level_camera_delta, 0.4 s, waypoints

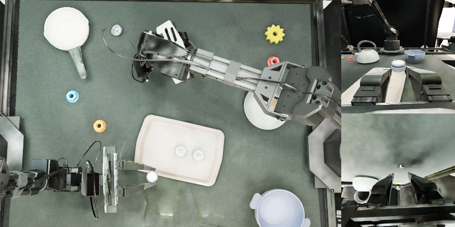R 87 821 248, 51 84 16, -32 2 95, 38. L -24 761 -62, 100 -8 0, 0 0 -100, 24. Camera 856, 3 99 11, 100 -3 0

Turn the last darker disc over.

R498535500500499500501 L500500500500500500491
